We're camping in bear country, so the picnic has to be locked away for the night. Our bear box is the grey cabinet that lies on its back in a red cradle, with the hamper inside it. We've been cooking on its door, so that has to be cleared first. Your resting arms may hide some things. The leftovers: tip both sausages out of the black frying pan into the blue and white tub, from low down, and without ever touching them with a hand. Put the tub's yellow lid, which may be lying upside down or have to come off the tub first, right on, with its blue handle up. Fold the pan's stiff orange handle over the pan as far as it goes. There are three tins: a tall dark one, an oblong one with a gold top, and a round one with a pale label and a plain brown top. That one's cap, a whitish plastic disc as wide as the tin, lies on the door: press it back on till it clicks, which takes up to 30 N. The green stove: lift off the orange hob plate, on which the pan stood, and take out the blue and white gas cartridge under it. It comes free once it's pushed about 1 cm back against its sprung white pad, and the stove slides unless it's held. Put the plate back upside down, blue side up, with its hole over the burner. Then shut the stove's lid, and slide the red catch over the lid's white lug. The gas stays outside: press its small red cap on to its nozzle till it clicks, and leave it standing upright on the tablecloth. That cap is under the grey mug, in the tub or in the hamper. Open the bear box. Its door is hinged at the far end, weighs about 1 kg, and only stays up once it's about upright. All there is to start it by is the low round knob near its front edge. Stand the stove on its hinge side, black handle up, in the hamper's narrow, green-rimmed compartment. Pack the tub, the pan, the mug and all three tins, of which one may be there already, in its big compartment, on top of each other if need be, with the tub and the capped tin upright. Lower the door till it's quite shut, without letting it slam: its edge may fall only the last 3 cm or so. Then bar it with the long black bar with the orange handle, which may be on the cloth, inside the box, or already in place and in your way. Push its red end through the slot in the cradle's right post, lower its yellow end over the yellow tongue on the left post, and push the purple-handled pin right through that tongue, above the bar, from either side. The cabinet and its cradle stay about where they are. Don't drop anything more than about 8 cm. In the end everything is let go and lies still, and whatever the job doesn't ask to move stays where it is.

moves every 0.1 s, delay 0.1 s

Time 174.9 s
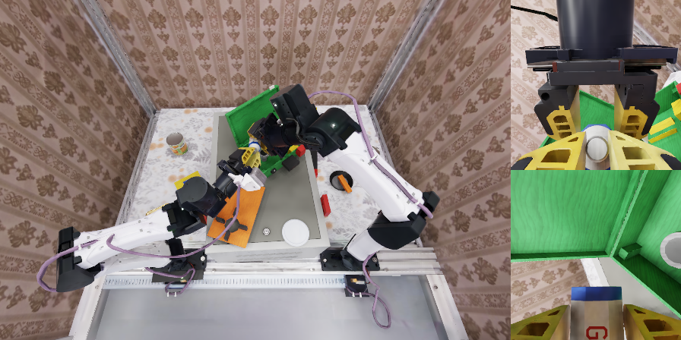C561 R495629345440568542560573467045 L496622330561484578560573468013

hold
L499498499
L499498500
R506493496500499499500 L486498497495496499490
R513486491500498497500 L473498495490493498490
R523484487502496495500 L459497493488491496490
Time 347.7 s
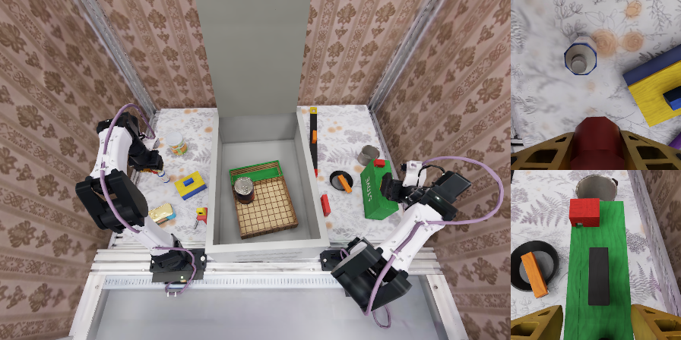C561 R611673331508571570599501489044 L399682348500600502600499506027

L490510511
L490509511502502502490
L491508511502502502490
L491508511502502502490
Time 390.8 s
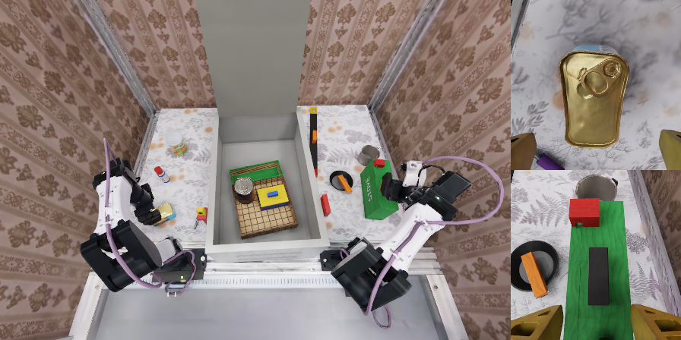C561 R611673331508571570599501489044 L400693314498600500448499586080

hold
hold
hold
hold
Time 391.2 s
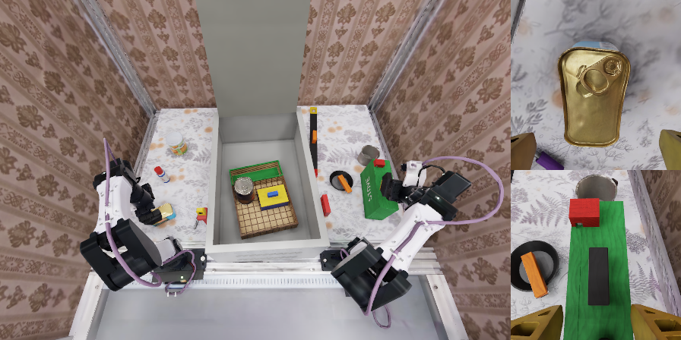C561 R611673331508571570599501489044 L400694314500600501448499586080

L500504499
L500509500501501501500
L500514500
L500517501
L499516503
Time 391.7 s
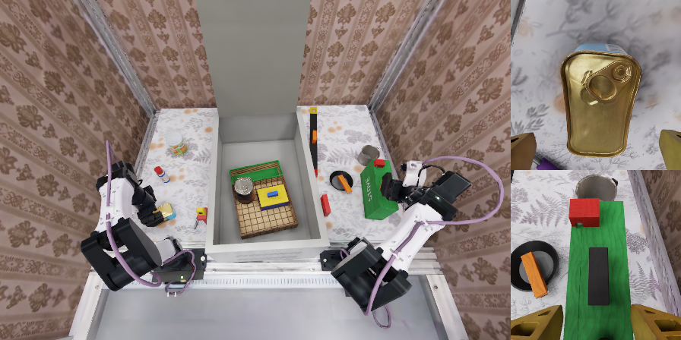C561 R611673331508571570599501489044 L401698313500600500448500586080

L498514504502502501500
L498509505502502501500
L498508505502502501500
L498508504
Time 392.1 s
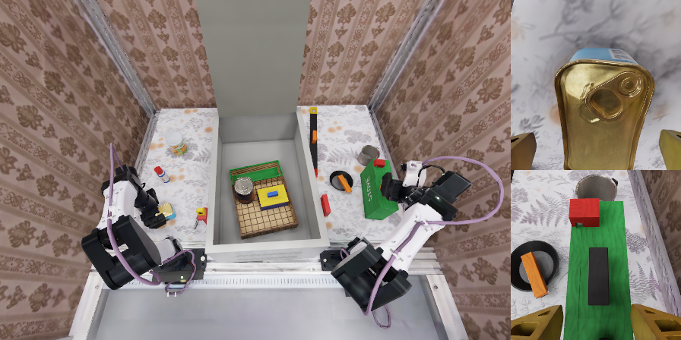C561 R611673331508571570599501489044 L401702313500600500448500586080

L499508503
L499506503
L499506503
L499507502500502501500
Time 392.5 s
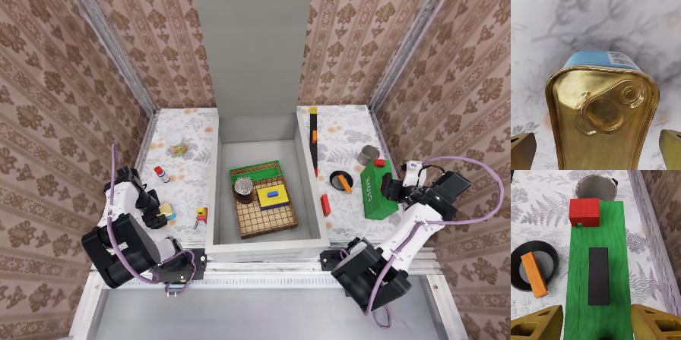C561 R611673331508571570599501489044 L401705314500600501448499586080

L500506502
L500503502
L500500502
hold
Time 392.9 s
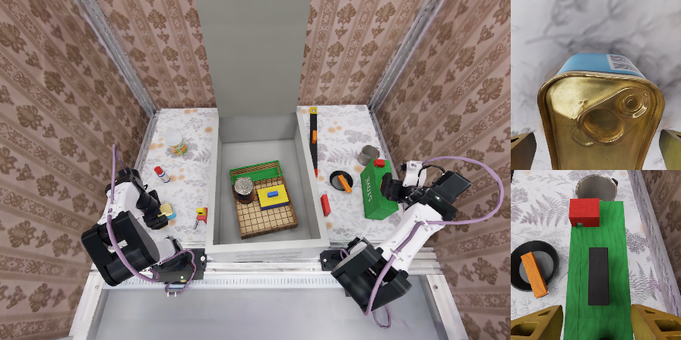C561 R611673331508571570599501489044 L401707314500600501448500586080

hold
hold
L500499501500502500460
L500499501500502500460
L500499501500502500460
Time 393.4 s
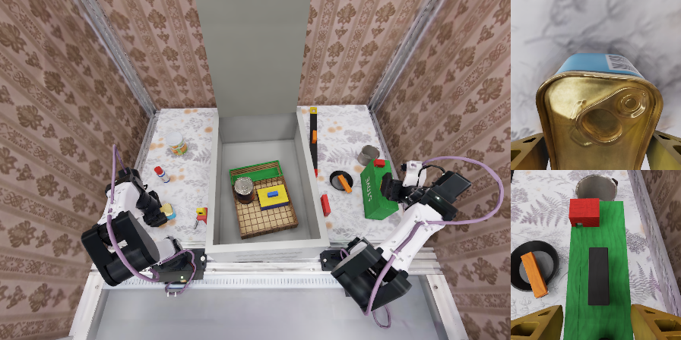C561 R611673331508571570599501489044 L401707314500600501448499586058

L500499501500502500460
L500499501500501500460
L500499501500501500460
L500491500
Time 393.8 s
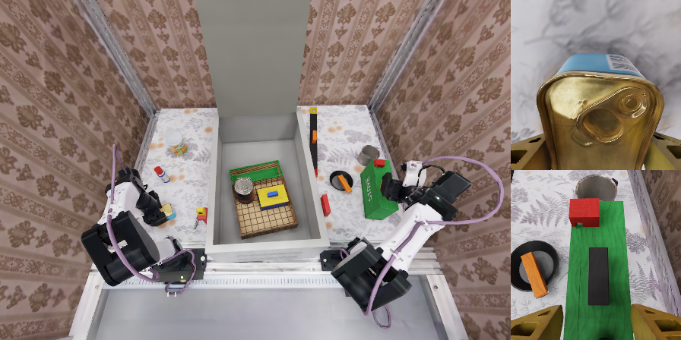C561 R611673331508571570599501489044 L401707314500600501449499586055

L500482499498500500490
L502475499499505503490
L503470499499510505490
L505474496499513506490
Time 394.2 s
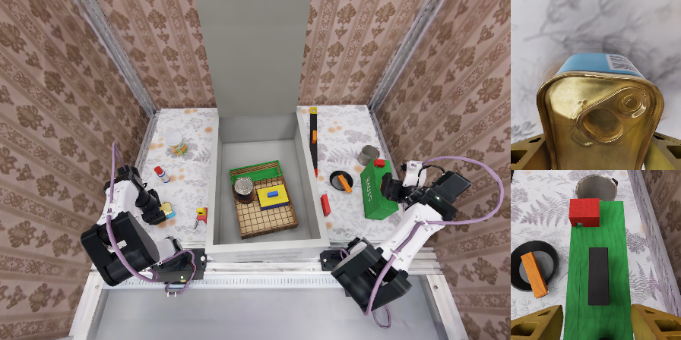C561 R611673331508571570599501489044 L401704315500600501452499588055

L503476493498514508490
L502479492498514509490
L500479493498514510490
L499479494499514510490
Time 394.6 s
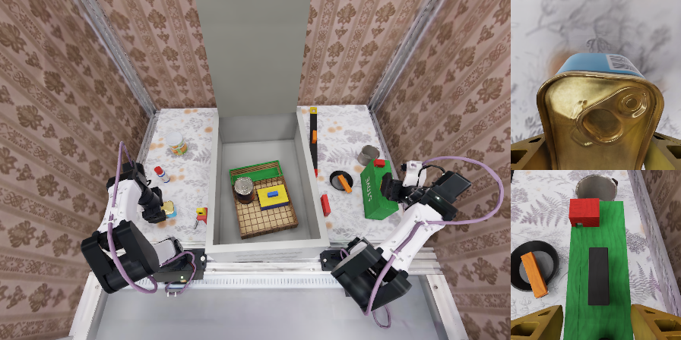C561 R611673331508571570599501489044 L404700315496600501467498594055

L498478495499514510490
L498478495499514511490
L498478496499515511490
L498478495500515511490
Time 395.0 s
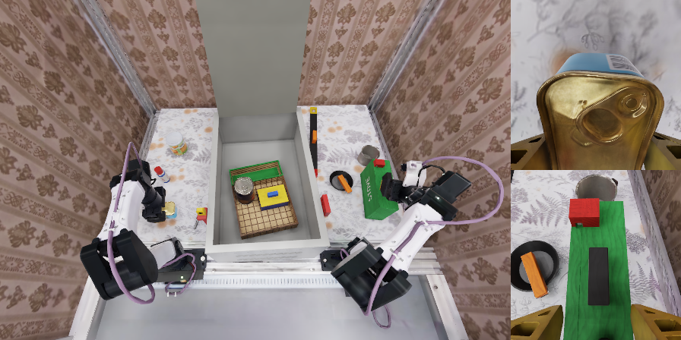C561 R611673331508571570599501489044 L406697315491600501483497598055

L497478495500514511490
L497478495500514511490
L496478496500514511490
L496477497500514511490
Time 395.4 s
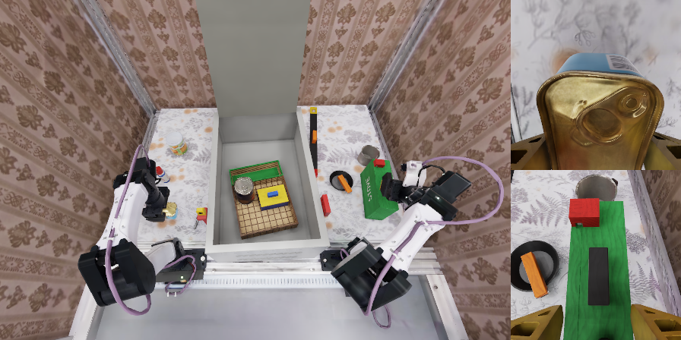C561 R611673331508571570599501489044 L408694314485599503500497600054

L496477497501514512490
L496477497501514512490
L496477496501514512490
L495477496501514512490
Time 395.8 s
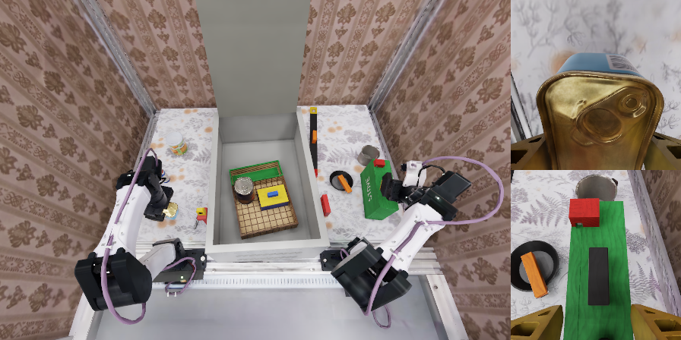C561 R611673331508571570599501489044 L410691314480598505517498599054

L495477497501514512490
L495477497502514512490
L495476498502514512490
L495476498502514512490
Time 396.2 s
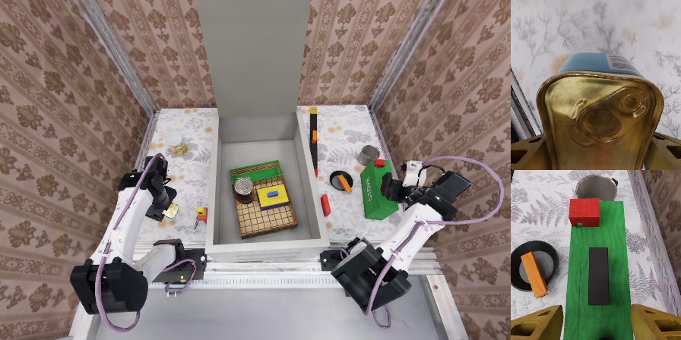C561 R611673331508571570599501489044 L412688314475597508534500594054

L495476498502513512490
L495476498503513512490
L494476498503513512490
L494476498503513512490
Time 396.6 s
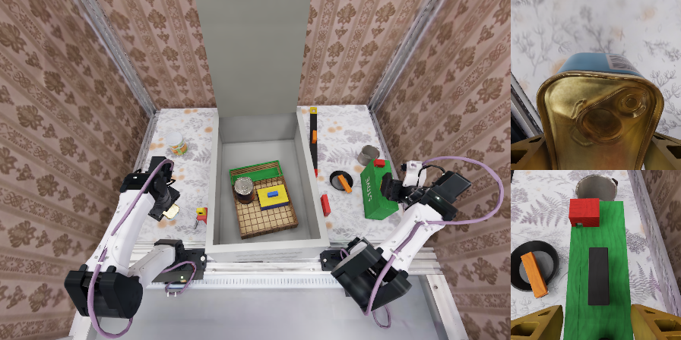C561 R611673331508571570599501489044 L414686314471595512549503587054

L494476499503514512490
L494476499503514512490
L494475499504514511490
L494475499504513511490
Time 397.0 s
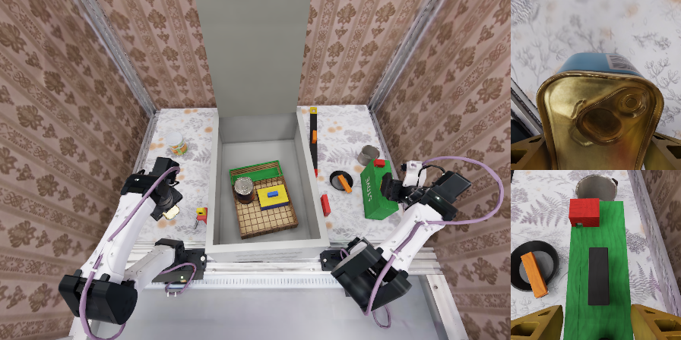C561 R611673331508571570599501489044 L415683314469593517563507578054

L494475500504513512490
L494475500504514512490
L494475500504514512490
L493475500505513511490
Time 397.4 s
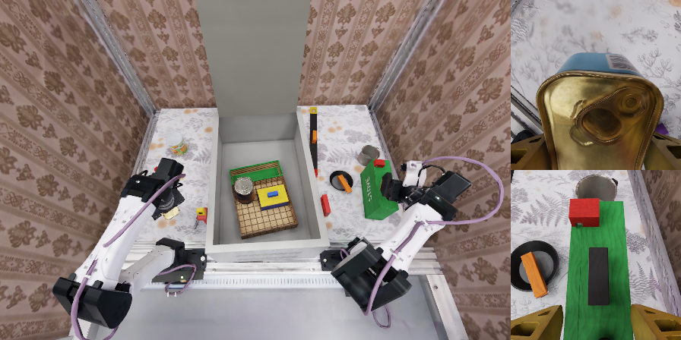C561 R611673331508571570599501489044 L417680313467592522574512566054

L493475500505513511490
L494475500505513511490
L494474501505514512490
L494474501506513511490
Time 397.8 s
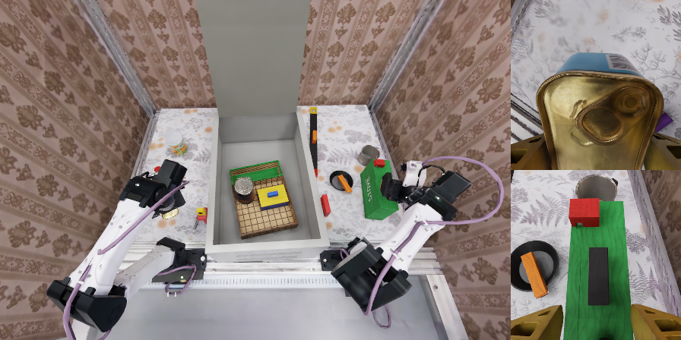C561 R611673331508571570599501489044 L419677313466590527584516552054

L493474501507512510490
L492478501507507508490
L491480501507503507490
L490483502507500506490
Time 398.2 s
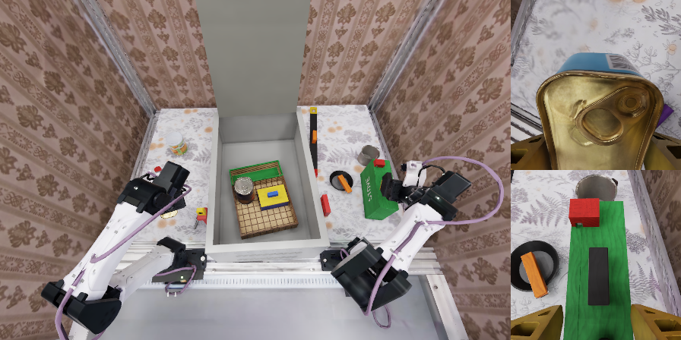C561 R611673331508571570599501489044 L420674313466588532589520540054

L490483502507499505490
L490484503507498504490
L490484502507498504490
L491486502506498504490
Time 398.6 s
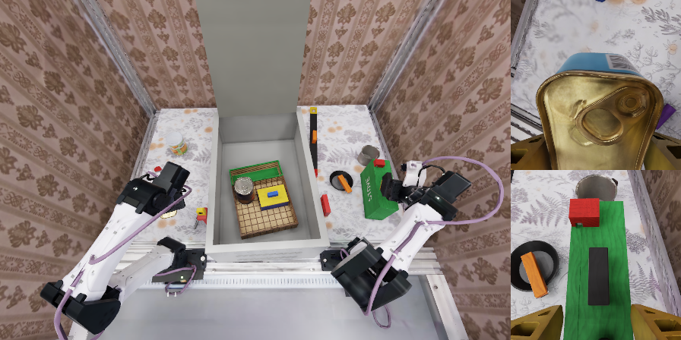C561 R611673331508571570599501489044 L420673313465587534590521539054

L493491501504498503490
L495496501502498502490
L498499501
hold
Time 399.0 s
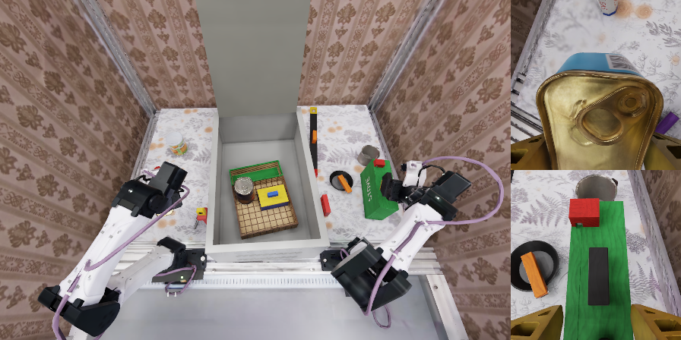C561 R611673331508571570599501489044 L418670313462585537588522541054

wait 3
L502497500500505502490
L504494500499510504490
L505491500499515506490
L506490500499517507490
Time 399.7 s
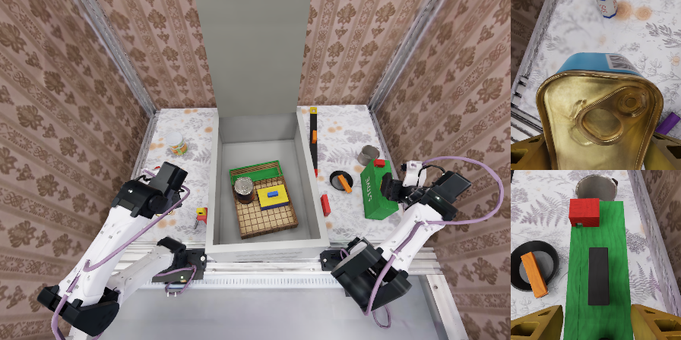C561 R611673331508571570599501489044 L418669314461584538589524538054

L505490499499517507490
L505490499498517508490
L505490499498517508490
L505490500498518508490
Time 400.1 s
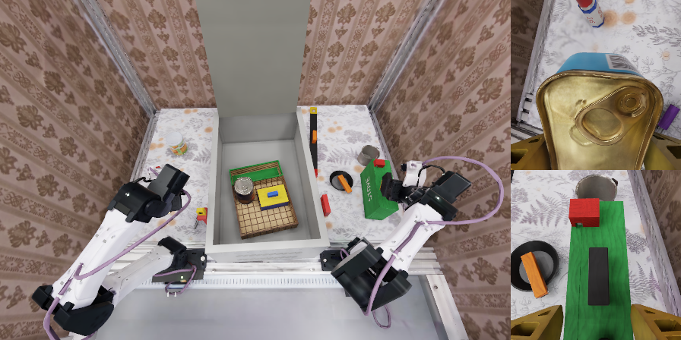C561 R611673331508571570599501489044 L420666314463582544593529523054

L504491500498518508490
L504490499499518508490
L505490500499518508490
L506490500499518508490
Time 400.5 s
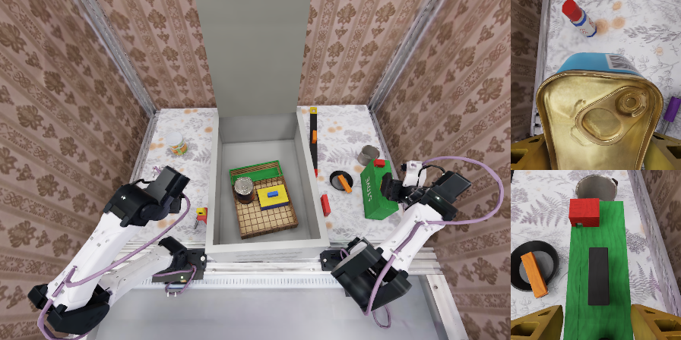C561 R611673331508571570599501489044 L421663313466580549593536507054

L506490500498518508490
L506490500499518508490
L506490500499518508490
L506491500499518508490
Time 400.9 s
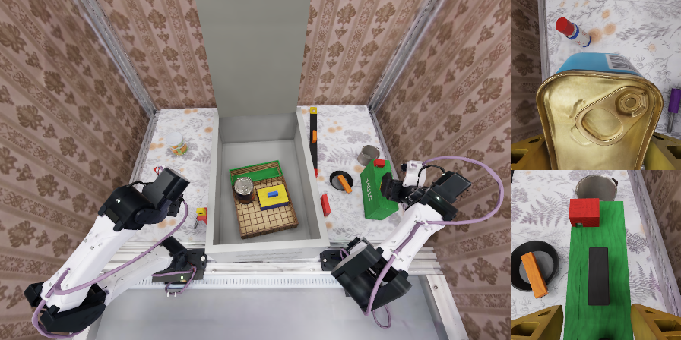C561 R611673331508571570599501489044 L423660313469579554590542491054

L506490501499518508490
L506490501499518508490
L507490501499518508490
L508490501499519507490
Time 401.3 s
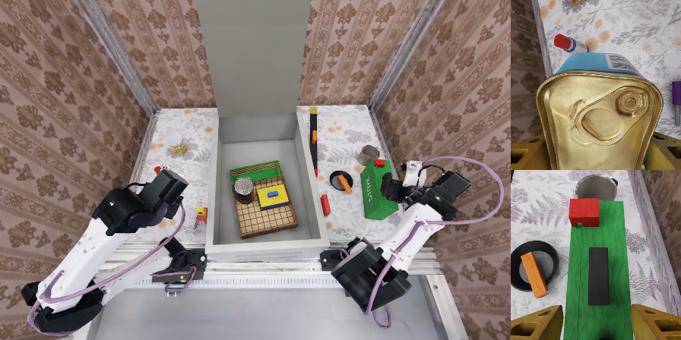C561 R611673331508571570599501489044 L424657313473577558585547476054

L508490501499519507490
L508491501499519507490
L510491501499519506490
L512492501499519506490
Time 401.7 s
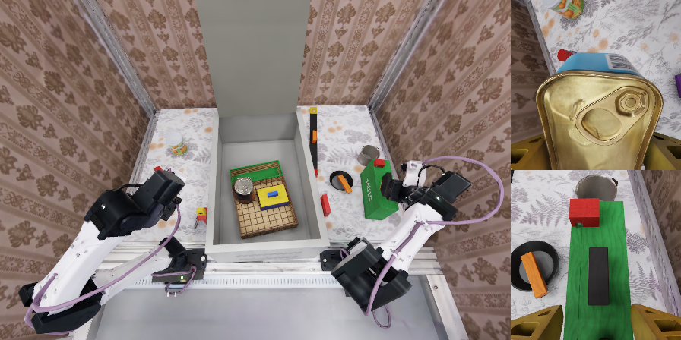C561 R611673331508571570599501489044 L425654313477576561576553463054

L514492501499520505490
L514492500499520505490
L515493500499519505490
L517493500498520504490
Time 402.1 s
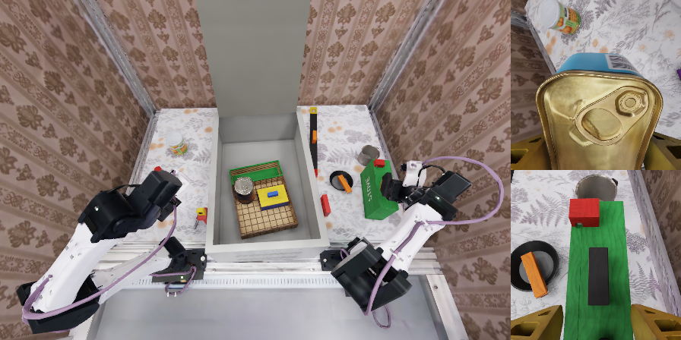C561 R611673331508571570599501489044 L427651313482574564565558451054

L519494500498520504490
L519494499498519503490
L522496499498520503490
L524497499497520503490
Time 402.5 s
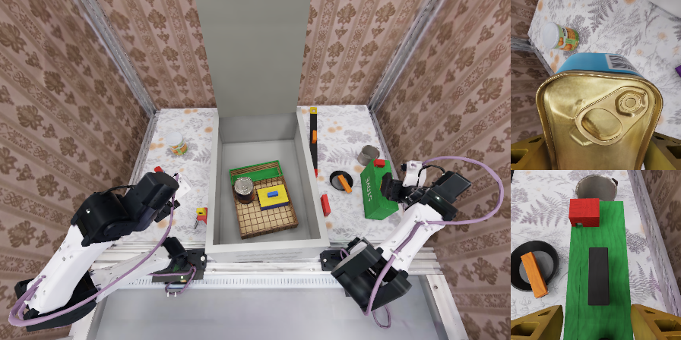C561 R611673331508571570599501489044 L429647313489573567553562442054

L525498500497520503490
L527499500497520503490
L530500500496520503490
L533500500496521503490
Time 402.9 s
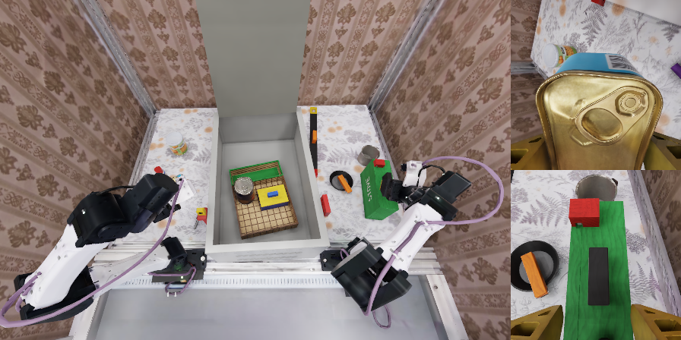C561 R611673331508571570599501489044 L433646312496573568539564434054

L534500501497520503490
L534501500497520503490
L535500500497520502490
L536499500497520501490
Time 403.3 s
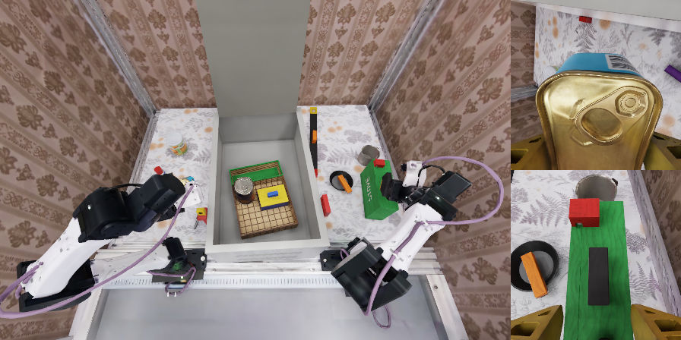C561 R611673331508571570599501489044 L438646312502574567522565427054

L530499501498516499490
L531498501498515498490
L531497501499515497490
L533497501499515497490
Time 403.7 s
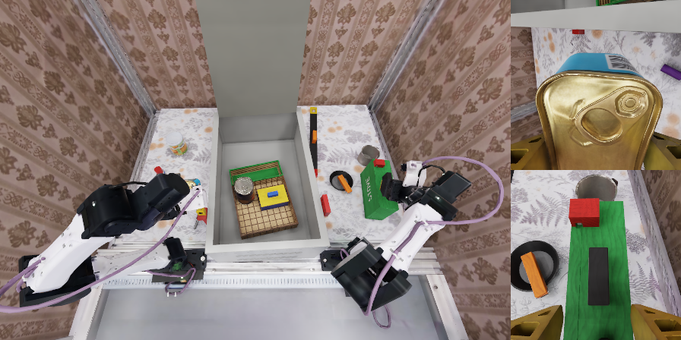C561 R611673331508571570599501489044 L442646312506576565508564424054

L531498502499512496490
L530497502499511495490
L530496502499510494490
L531496501499511494490
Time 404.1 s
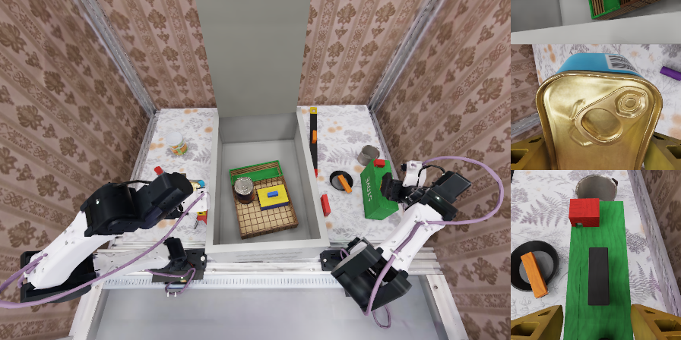C561 R611673331508571570599501489044 L445646312508577564500564423054

L532496501499511494490
L530497501499509494490
L527497501499507494490
L524497501499506493490
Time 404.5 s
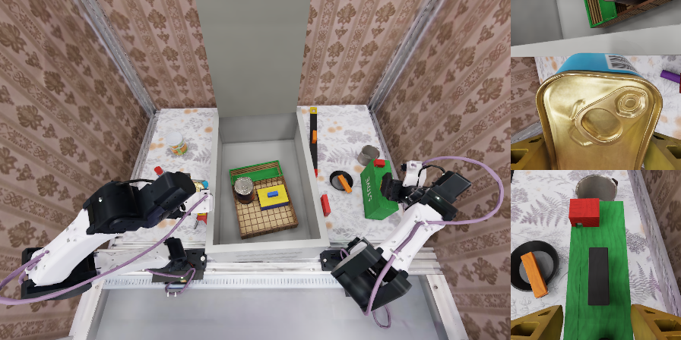C561 R611673331508571570599501489044 L447645312511577563495563423054

L522497501499505493490
L521498501499505493490
L521497501499505492490
L519498501499504493490
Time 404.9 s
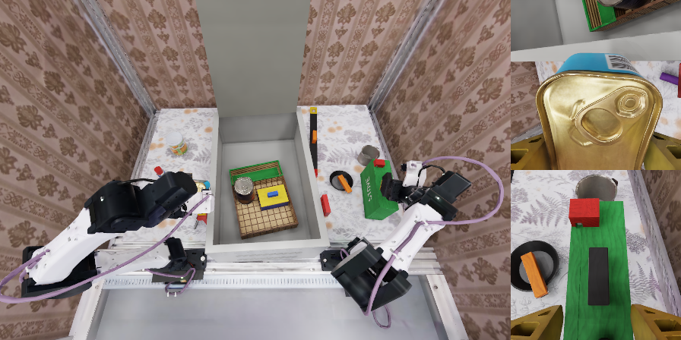C561 R611673331508571570599501489044 L449645312512577562494563423054

L515498502500503495490
L510498501500502496490
L505499501
hold
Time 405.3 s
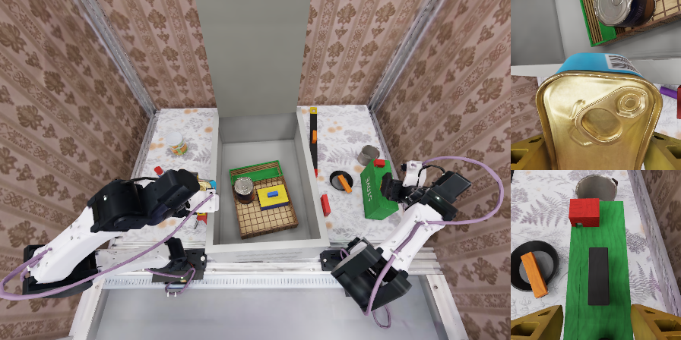C561 R611673331508571570599501489044 L453645312518577561494563422054

hold
L498501500
L498501500
L498501500
L498501500
L498501500
L498501500
L498501500
hold
L505500500500505503490
L511500499500511505490
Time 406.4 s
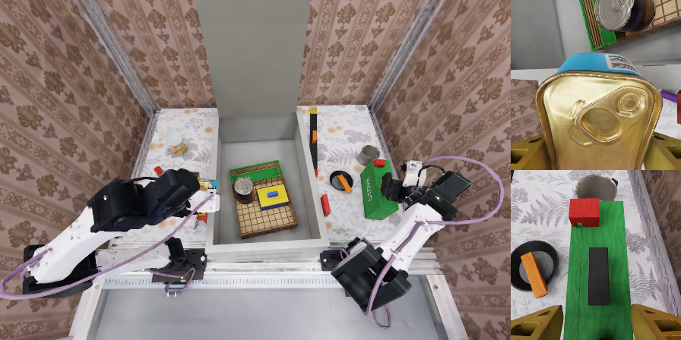C561 R611673331508571570599501489044 L454644312520577561494563422054

L517498498500515505490
L522496498499517505490
L524493499500518503490
L526492498500519502490
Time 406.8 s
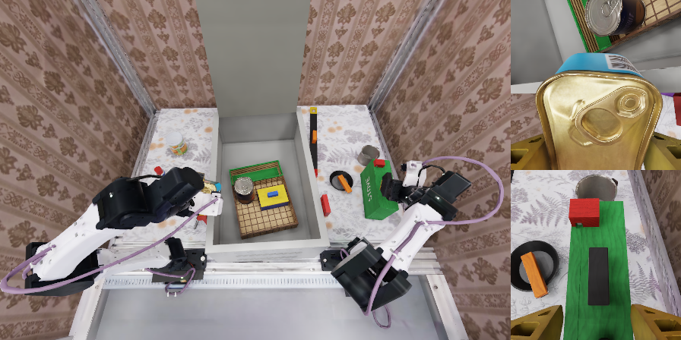C561 R611673331508571570599501489044 L457645312521579557481561423054

L526492498500519502490
L526492497500519502490
L526491497501519502490
L526492496500520502490
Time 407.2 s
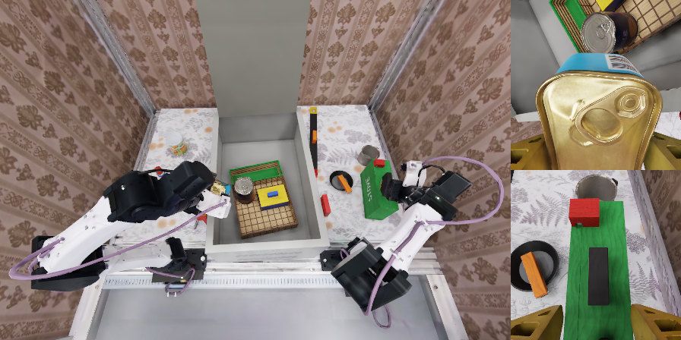C561 R611673331508571570599501489044 L464645312525581552465558427054

L526492496500520503490
L526492496500520502490
L526493496500520502490
L526493495500520502490
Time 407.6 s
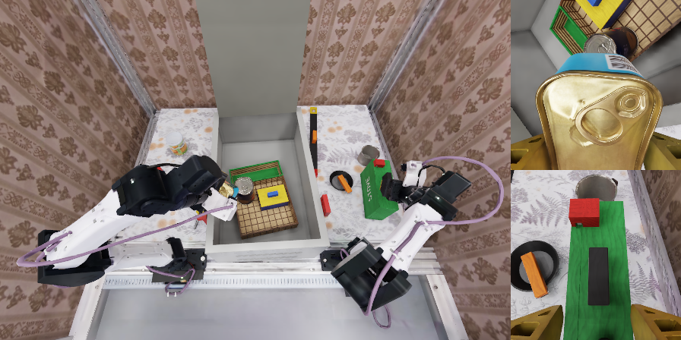C561 R611673331508571570599501489044 L470644312529583548450556434054

L527493495499520503490
L527493495499520502490
L526493494499520503490
L525494493499520503490
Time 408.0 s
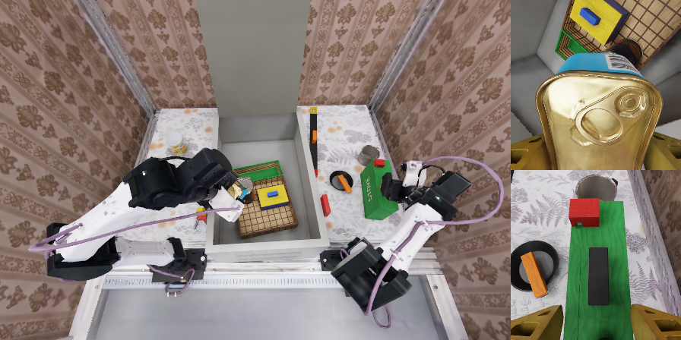C561 R611673331508571570599501489044 L476643313532585542437552443054

L525495492498520503490
L523498491498520504490
L521501490497520505490
L520503490496520506490
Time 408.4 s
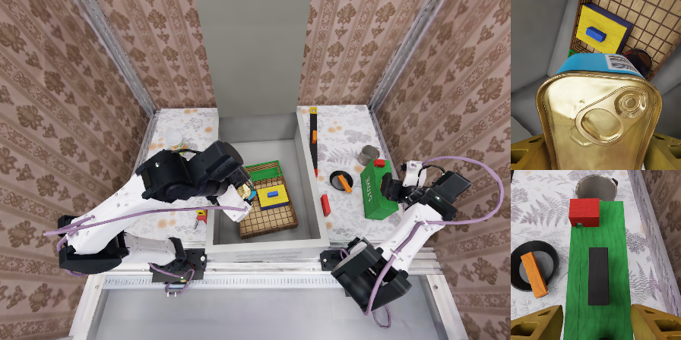C561 R611673331508571570599501489044 L484642313535586537427550454054

L518509489495519507490
L515515488494518508490
L509523488492515510490
L506527488491513511490
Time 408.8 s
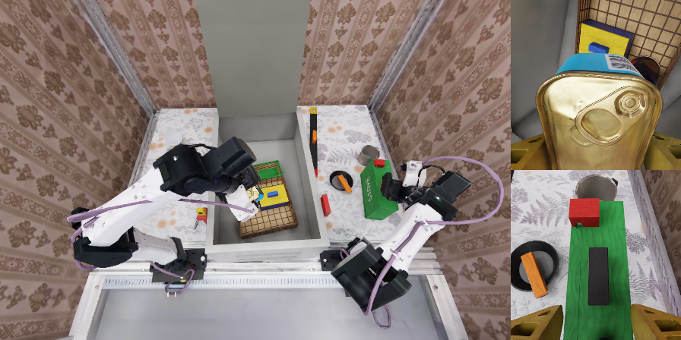C561 R611673331508571570599501489044 L490644313535589530418544465054

L503531488491511511490
L499535488490509512490
L497539488490508513490
L498540489489507512490
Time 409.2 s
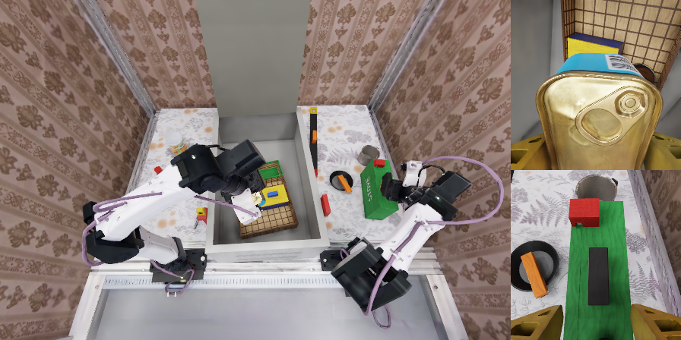C561 R611673331508571570599501489044 L492651313529593523411536470054

L499540490489507512490
L499538491490506511490
L500537492490506511490
L499538492490505511490
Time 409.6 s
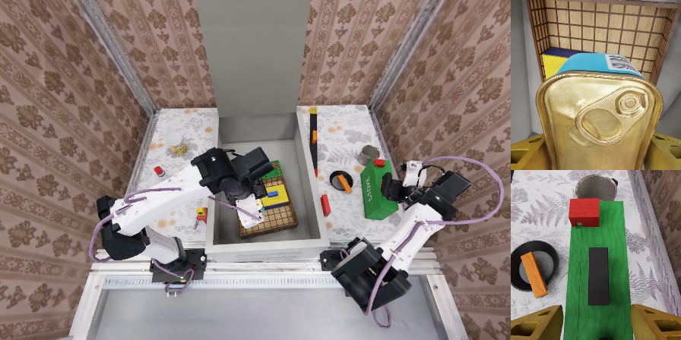C561 R611673331508571570599501489044 L492662312520597516407524473054

L498538492490505511490
L496539491489505512490
L495538491489505511490
L495538491490504511490
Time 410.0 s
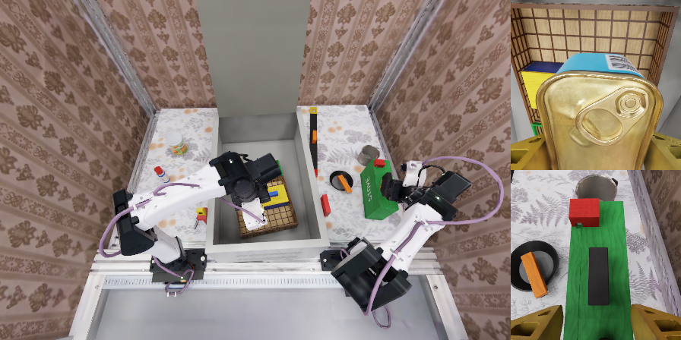C561 R611673331508571570599501489044 L493671312512599511404514476054

L493529491491503508490
L493526491492502507490
L492524490492502506490
L491525490492502507490
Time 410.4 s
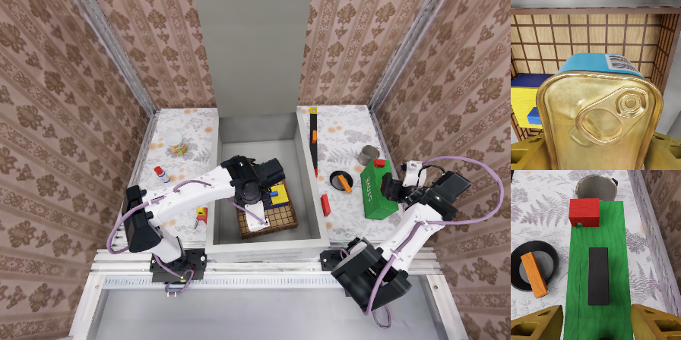C561 R611673331508571570599501489044 L494678312508599508403510478054

L491525490492502507490
L490520490492501506490
L490517490492501506490
L490517490492500506490
